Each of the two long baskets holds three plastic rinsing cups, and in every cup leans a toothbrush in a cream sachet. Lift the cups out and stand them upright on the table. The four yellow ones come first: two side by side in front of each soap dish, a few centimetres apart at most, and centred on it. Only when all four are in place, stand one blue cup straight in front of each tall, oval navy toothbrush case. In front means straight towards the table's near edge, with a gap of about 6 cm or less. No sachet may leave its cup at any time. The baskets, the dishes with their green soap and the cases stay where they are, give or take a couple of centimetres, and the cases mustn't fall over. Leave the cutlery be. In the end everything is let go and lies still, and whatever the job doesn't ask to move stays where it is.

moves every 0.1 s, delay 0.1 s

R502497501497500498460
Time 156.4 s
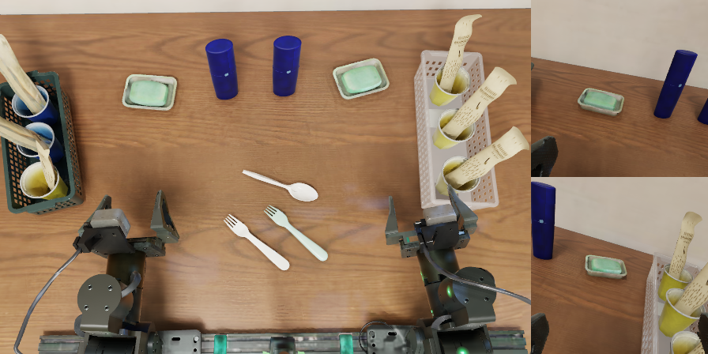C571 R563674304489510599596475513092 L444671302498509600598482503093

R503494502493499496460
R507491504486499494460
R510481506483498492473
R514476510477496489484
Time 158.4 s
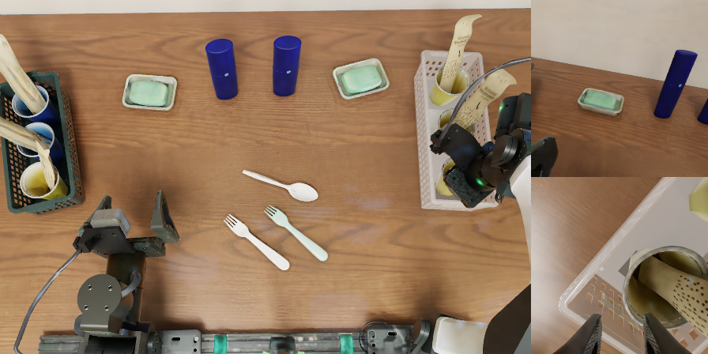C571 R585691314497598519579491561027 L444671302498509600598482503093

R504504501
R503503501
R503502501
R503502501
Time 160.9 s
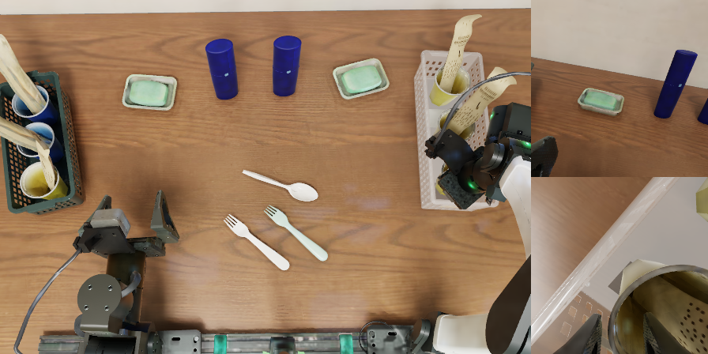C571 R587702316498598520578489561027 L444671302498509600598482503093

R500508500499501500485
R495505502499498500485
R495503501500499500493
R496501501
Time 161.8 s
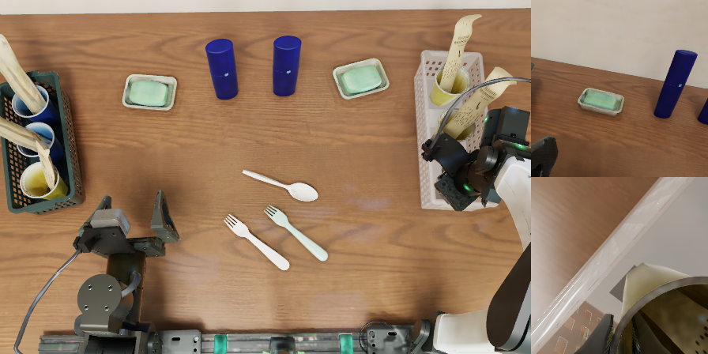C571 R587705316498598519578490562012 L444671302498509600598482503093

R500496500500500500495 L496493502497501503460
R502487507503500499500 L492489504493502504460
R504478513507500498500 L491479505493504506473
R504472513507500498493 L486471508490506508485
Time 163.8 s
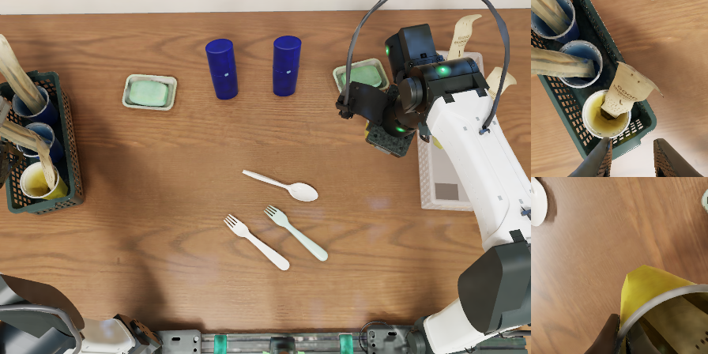C571 R544678331488598517541490590005 L395662316511590541597500474027

R435510513503488501495 L474535513485517505500
R434511513503488501495 L478538512486516503500
R433511512502487502495 L482540512487515503500
R433512511502486502495 L486535512490513502500
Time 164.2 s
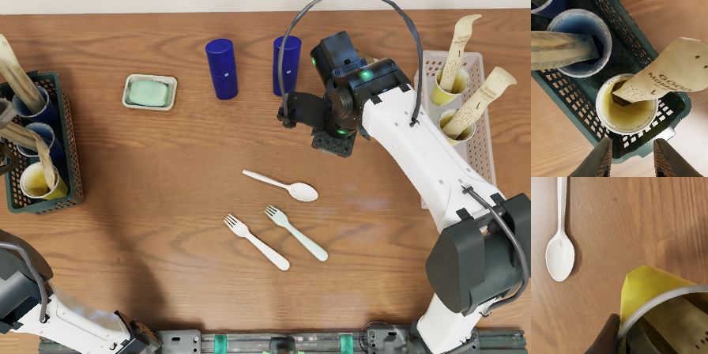C571 R521684333486598514525490596005 L387676318515596522592494461027

R432513510502484503495 L488530510493510502500
R436513509501485503495 L491522508496507501500
R439513508500486503495 L494517508498505500500
R448509507501488505495 L498514506499504500500
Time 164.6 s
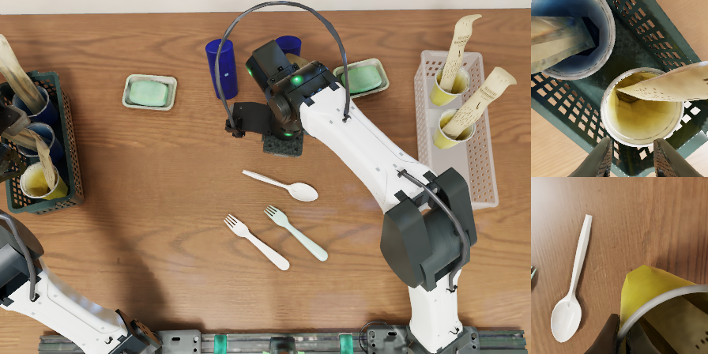C571 R500691334483598512509490599005 L384687319518598510588488454027

R456505506501490507495 L501514505500503499500
R472507504500493505495 L501511505
R484511503499495504495 L502511505500502499500
R497515502499497499495 L501508506
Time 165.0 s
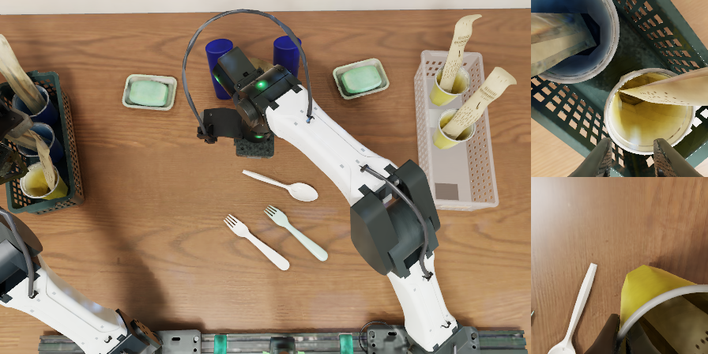C571 R488696335480598510501490600005 L383690319518598509587489453027

R505518501500498496495 L502508504
R506515500500499496495 L503508504
R506512500500499496495 L503507504
R502506501 L503507504
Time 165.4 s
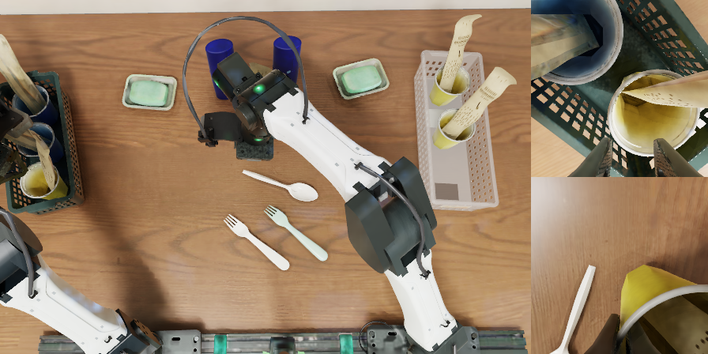C571 R489700335482598510501490600005 L383690319517598509588489453027

R501504501 L503507504
R500504500 L503506503
R500505500 L502503502
R500504500 L502501501
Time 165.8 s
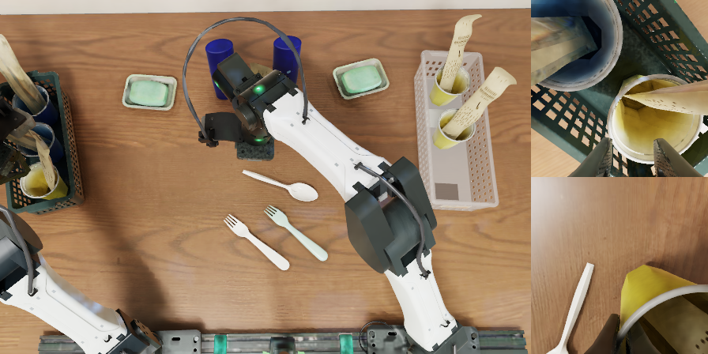C571 R489700335483598510501490599005 L383692320518598508587488452027

R500503500
hold
hold
hold
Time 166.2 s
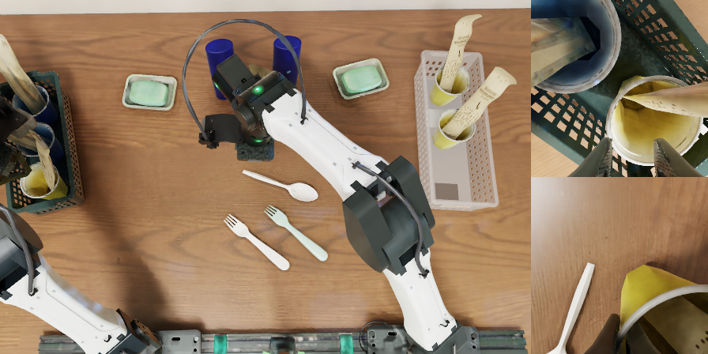C571 R489701335484598510500490600005 L384692320518598508587488452027

hold
R500503501 L496505504
R500507501 L492510508
R500510500 L492512508
R502514498 L492507508
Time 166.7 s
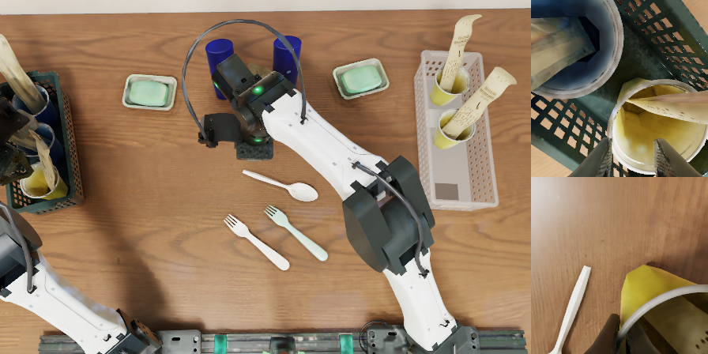C571 R489702336483598511500489599005 L383696321520598506586485452027

R502513497 L493497506503499502500
R502511497 L494493505503499502500
R502508498 L495493504503499502500
R502506498 L495493504502499502500
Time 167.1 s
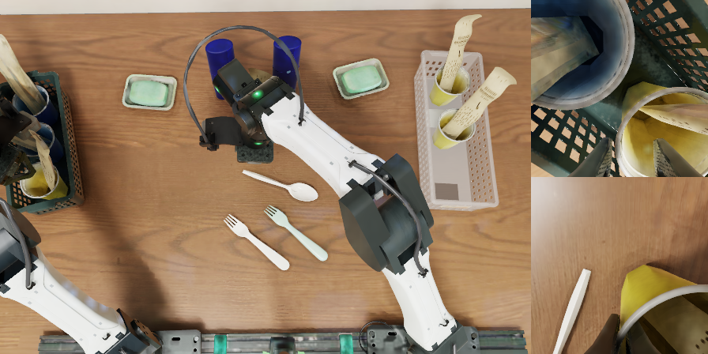C571 R489705335483598510500489599005 L383697321520598507586486452027

R502504498 L495493503502499502500
R502504498 L495494503
R501503499 L496497503502499502500
R502503499 L496501502502499502500
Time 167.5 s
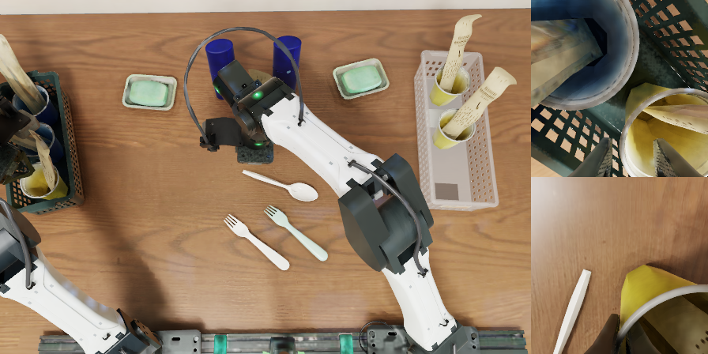C571 R489705335483598510500489599005 L382697322519598508586487452027

R501502499 L498501501503499503500
R501502499 L502501497503500503500
R501502499 L506503493
R501502499 L506501493
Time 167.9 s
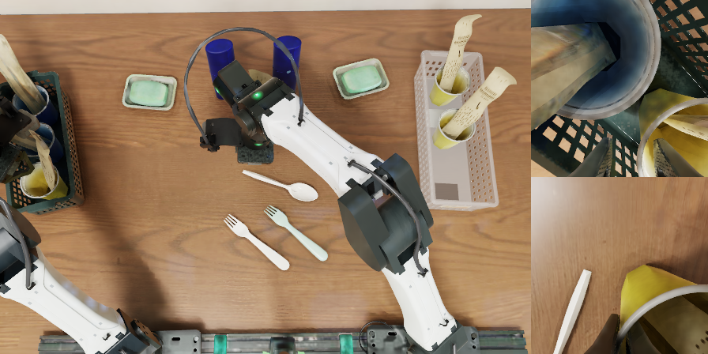C571 R489705335483598510500490599005 L381700323517598511587491451027

R501502499 L505507494499500499485
R501502499 L506515493497500497485
R501502499 L505513494497500498493
R501502499 L505512494497499498500
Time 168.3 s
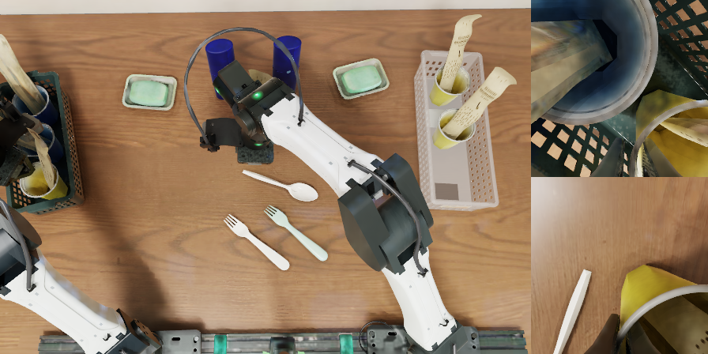C571 R489705335483598510500490599005 L381701323516598511587491451012

R501502499 L505510494497499498500
R501502499 L505510494497500498500
R501502499 L505509494497500498500
R501502499 L505509494497500498500
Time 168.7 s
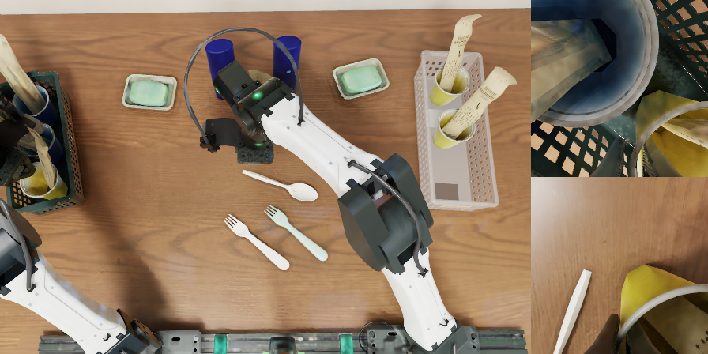C571 R489705335483598510500490599005 L382702323517598511587491451012

R501502499 L504507496
R501502499 L502505498
R501502499 L501504498
R501502499 L501503499
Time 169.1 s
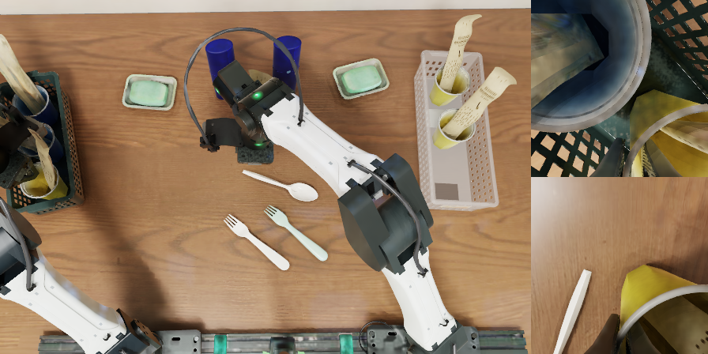C571 R489705335483598510500490599005 L382704322518598509587489451012

R501502499
R501502499
R501502499
R501502499
R501494499500501501521 L500499500500500500495
R501486499501502502521 L499497500500499500495
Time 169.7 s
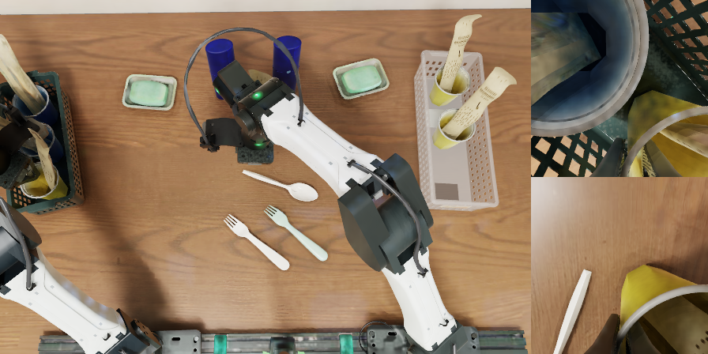C571 R489705335483598510500490599008 L383704322519598509587488451010

R498483501502502503515 L496487504503499502500
R495477504504502504500 L492477508505500505500
R494467505505502505500 L492472507505499504494
R493457505505502505500 L492468507505498504494
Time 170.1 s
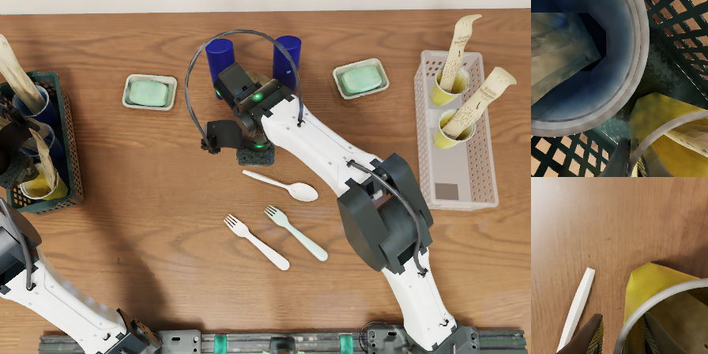C571 R490706334484598509500491600025 L383704322518598509587488451006

R496445504505502505500 L494460506505498504495
R497435505506502505500 L495452505505498504495
R511436506506503505500 L495439506506493505495
R525440508506505504500 L495429508507488506495
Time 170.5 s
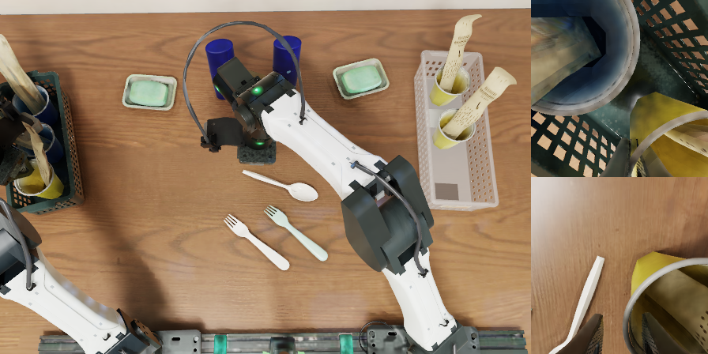C571 R491701333487599506500494600025 L383698322519598508587487453006

R543441510507508503500 L498425511508481507495
R559442511507510502500 L500424513509476508495
R570446508506512501500 L508436514507471506495
R573449506506512500500 L513448514506468504495
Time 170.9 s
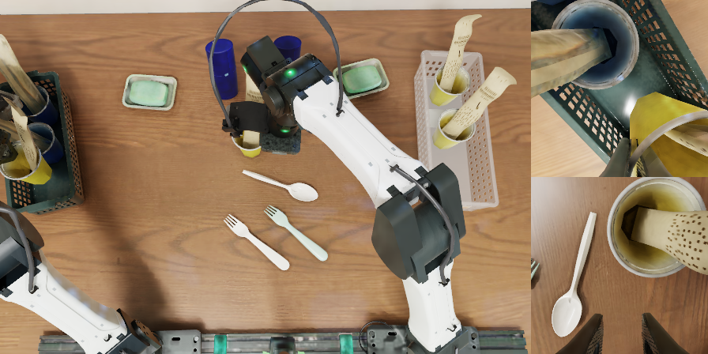C571 R505689334487599509509492599025 L383682324515598513594490468006

R574455505505512499500 L521464512504465501495
R575460504505511499500 L526474511503463500495
R574470505505511499500 L529479511503462499495
R573478505505511498500 L531483511502462499495
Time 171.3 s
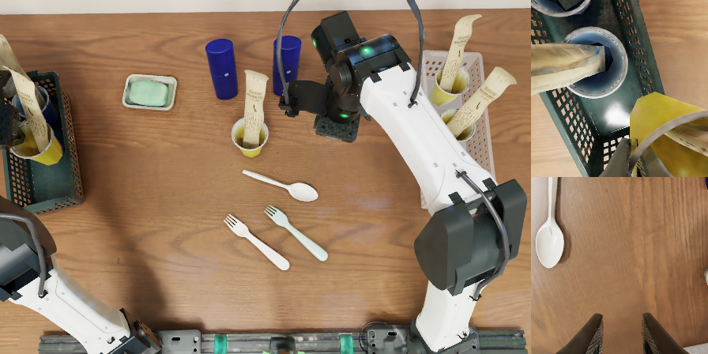C571 R529680337491599512524491597025 L391676330510598517599490498006

R573490502503512497500 L531487512502462499495
R574498500501512496500 L531490513503463500495
R575504501500512496500 L529501513502464500495
R575506502500512496500 L527510513501465500495
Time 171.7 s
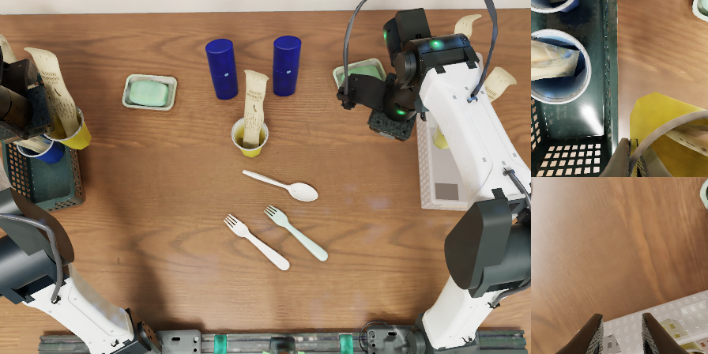C571 R554682338496599509539493592025 L402679336506598519595488530006

R573505502500512495500 L523522512500466500495
R572507501500511495500 L521528512499467501495
R561510501500509495500 L516525509499471501495
R551511500499507496500 L513523508499474501495
